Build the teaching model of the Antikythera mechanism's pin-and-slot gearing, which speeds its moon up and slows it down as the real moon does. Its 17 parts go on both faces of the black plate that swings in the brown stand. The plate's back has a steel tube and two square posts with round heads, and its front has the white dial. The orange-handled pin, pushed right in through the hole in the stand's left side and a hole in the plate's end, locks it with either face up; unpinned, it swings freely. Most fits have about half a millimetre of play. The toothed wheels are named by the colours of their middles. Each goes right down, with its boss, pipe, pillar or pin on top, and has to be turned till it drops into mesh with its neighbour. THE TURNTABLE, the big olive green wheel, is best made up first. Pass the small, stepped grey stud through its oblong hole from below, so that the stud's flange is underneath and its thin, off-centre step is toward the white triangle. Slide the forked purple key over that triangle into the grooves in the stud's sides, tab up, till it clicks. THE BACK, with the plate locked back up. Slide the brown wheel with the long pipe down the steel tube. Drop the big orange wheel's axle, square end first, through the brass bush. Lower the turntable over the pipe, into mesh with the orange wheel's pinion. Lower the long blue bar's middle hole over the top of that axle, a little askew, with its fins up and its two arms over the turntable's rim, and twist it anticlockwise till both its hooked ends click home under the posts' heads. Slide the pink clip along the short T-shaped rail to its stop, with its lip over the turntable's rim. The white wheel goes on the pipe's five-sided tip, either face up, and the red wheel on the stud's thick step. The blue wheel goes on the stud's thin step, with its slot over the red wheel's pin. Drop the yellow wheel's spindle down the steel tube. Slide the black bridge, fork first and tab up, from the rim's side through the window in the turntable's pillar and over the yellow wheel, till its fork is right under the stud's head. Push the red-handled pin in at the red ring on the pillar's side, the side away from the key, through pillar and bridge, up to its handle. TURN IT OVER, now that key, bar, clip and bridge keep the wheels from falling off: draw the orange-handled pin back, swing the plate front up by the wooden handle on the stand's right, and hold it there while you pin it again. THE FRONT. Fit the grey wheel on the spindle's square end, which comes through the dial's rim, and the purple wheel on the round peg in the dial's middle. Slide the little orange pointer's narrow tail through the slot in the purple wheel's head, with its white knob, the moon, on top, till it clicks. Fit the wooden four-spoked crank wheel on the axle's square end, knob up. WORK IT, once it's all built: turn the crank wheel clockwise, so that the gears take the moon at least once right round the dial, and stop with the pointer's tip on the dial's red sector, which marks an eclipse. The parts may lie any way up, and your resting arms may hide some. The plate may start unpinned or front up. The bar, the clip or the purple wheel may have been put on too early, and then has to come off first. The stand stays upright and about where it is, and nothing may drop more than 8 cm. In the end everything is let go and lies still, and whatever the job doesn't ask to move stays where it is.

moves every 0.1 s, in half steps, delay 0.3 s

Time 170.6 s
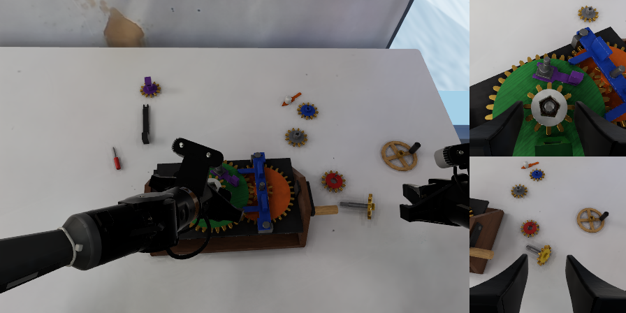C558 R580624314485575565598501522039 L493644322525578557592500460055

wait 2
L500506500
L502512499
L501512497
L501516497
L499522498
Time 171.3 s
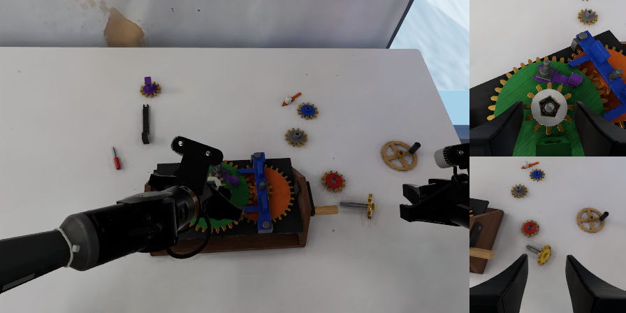C558 R580624314485575565598501522039 L493643322525578558592499461055

L501526497
L502530499
L501524497
L501518497
L500518496
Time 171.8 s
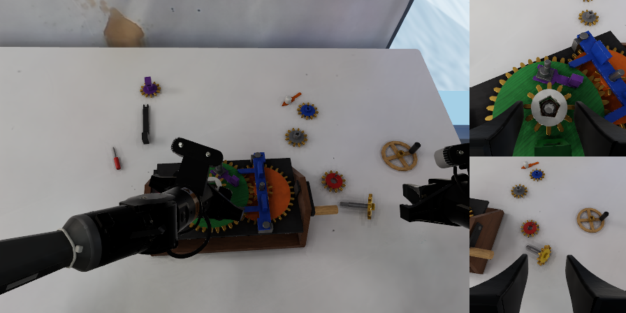C558 R580624314485575565598501522039 L494644322525577558592499462055

L500518496
L500516496
L500518496
L500516496
L500516496
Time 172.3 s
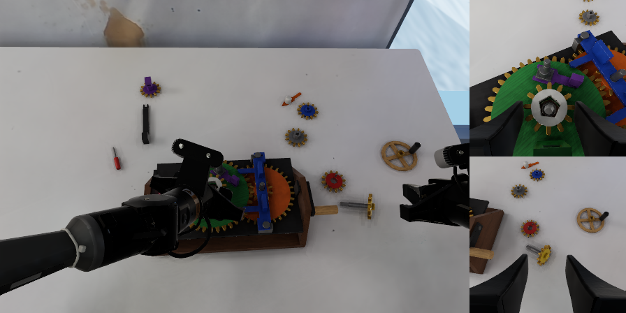C558 R580624314485575565598501522039 L494645322525577559592499462055

L498516496
L498514496
L498514496
L498514496
L498514496
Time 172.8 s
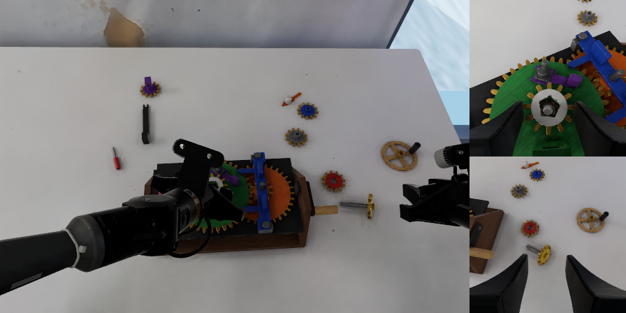C558 R580624314485575565598501522039 L494645322526577559592499461055

L498514496
L498514496
L498514496
L498514496
L496506497
L496498497
L495490498498502501490
L495484498
L495484498
L494486501
L495486503
L495486504
L494486505
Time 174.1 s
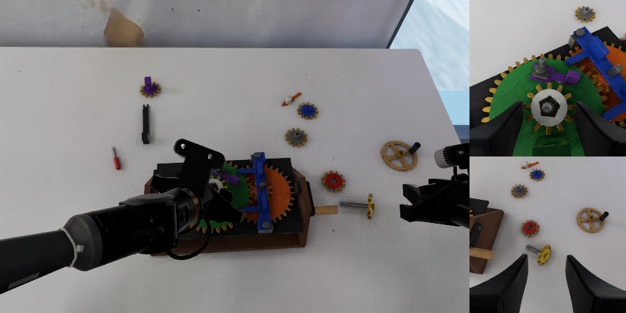C558 R580624314485575565598501522039 L494645321526578557591500459055

L494486505
L495486504
L497488504
L502490504
L502492504
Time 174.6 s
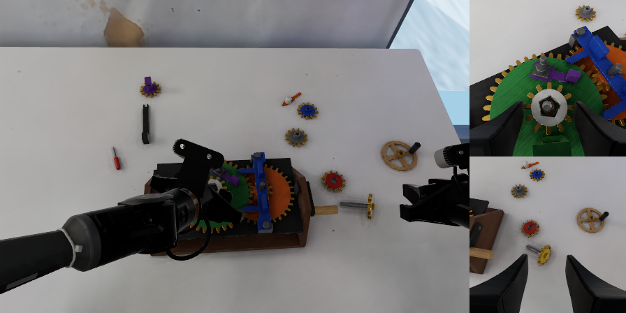C558 R580624314485575565598501522039 L494644321525578557591500459055

L501496502
hold
hold
hold
L500502500
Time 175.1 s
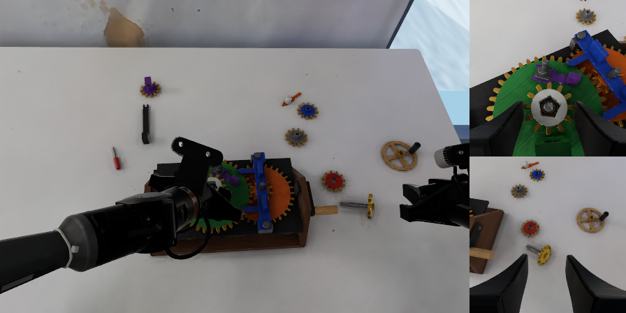C558 R580624314485575565598501522039 L494643321526578557592499460055

L500504500
L500506500
L499508503
L501508502
L500508500
L502508499
L502508499
L501508497
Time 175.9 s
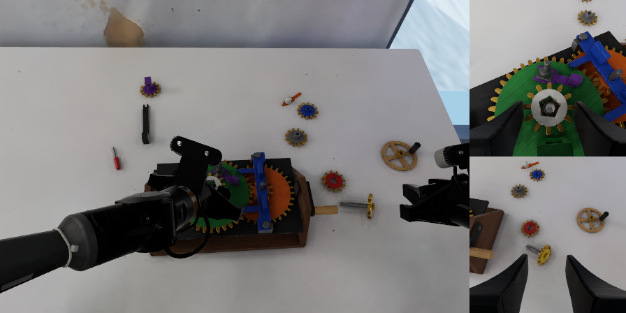C558 R580624314485575565598501522039 L493643322525578558592499461055

L501508497
L501508497
L499506498
hold
hold
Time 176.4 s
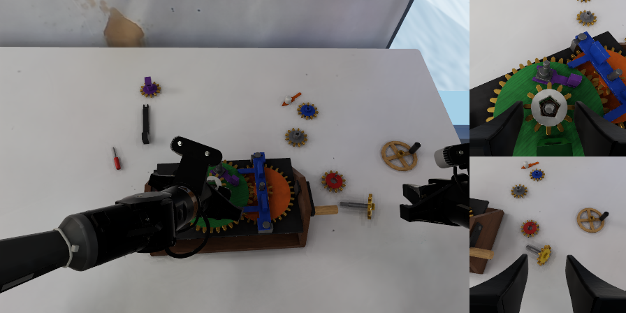C558 R580624314485575565598501522039 L494643322526577558592499460055

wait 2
L500502500
hold
L500504500
L500504500
L500506500
L500504500
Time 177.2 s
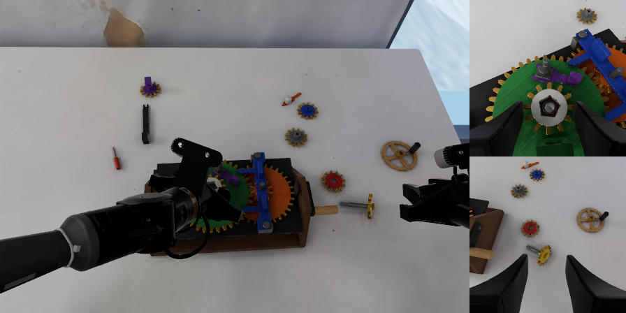C558 R580624314485575565598501522039 L493644322526578557592499460055

L500504500
L500504500
L500504500
hold
hold
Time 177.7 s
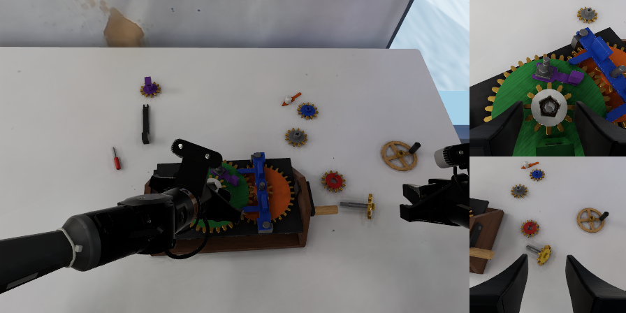C558 R580624314485575565598501522039 L493645322526578557592499460055

hold
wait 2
L500504500
L500508500
L500512500
L499512498
